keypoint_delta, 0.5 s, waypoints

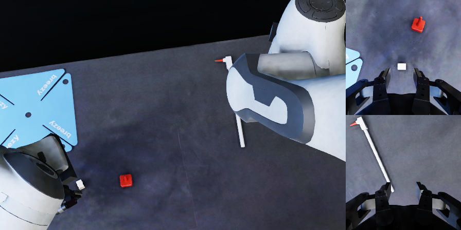R 204 870 392, 0 100 0, 97 0 -25, 44. L -213 957 243, 30 94 15, 46 -1 -89, 41. Camera 1000, 0 92 39, 100 0 0

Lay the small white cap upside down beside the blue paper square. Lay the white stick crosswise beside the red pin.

R440506540493501477505501524 L453533476575445545580444537
